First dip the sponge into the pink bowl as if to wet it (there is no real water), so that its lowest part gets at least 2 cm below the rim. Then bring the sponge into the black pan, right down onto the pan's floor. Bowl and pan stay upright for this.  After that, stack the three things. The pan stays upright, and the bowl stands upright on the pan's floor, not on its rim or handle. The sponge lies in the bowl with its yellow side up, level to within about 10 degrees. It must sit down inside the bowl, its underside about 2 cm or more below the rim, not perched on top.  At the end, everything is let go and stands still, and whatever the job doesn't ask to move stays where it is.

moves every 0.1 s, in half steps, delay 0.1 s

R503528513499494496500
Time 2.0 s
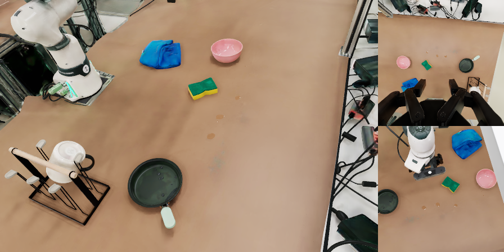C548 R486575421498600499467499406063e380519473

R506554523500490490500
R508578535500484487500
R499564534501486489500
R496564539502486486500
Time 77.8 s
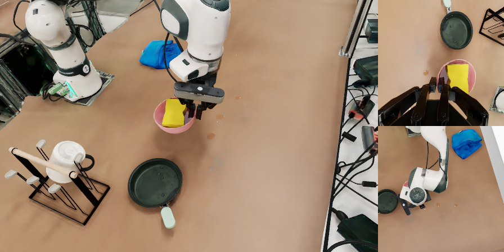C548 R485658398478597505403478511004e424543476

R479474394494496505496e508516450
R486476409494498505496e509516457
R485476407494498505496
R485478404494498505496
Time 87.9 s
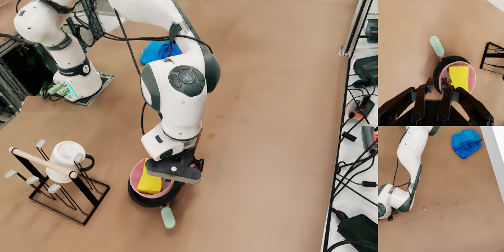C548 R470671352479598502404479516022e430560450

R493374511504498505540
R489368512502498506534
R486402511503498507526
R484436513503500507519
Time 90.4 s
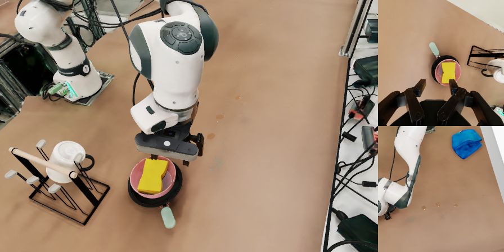C548 R469651353477597503404477515063e426553452

hold
hold
hold
hold
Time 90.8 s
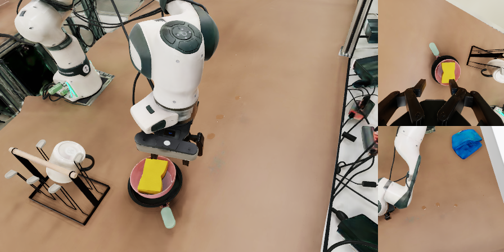C548 R469651353477597503404477515063e426553452

hold
hold
hold
hold
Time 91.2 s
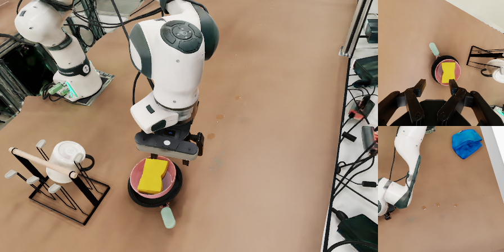C548 R469651353477597503404477515063e426553452

hold
hold
hold
hold
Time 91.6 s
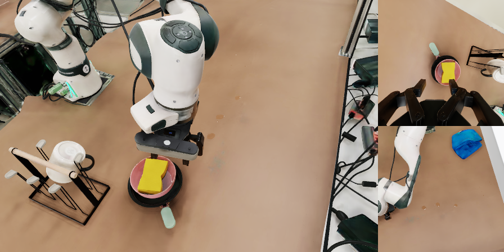C548 R469650353477597503404477515063e426553452

done
